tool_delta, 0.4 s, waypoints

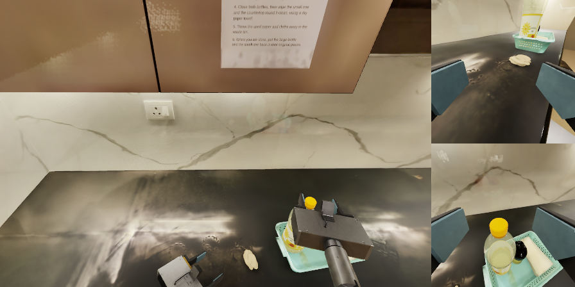R 290 492 362, 22 25 94, 97 0 -23, 80. L -18 726 285, 74 26 62, 64 0 -77, 82. Base. Camera 794, 0 61 79, 100 0 0

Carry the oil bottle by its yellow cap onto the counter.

R484494522500500499483 L500500500 B500500500
